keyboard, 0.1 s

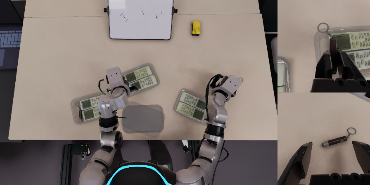R 361 806 221, 53 48 70, 80 0 -61, 65. L -77 778 208, 1 81 58, 95 -18 24, 12. Camera 846, -2 98 21, 100 2 0

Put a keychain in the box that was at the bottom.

L> x12
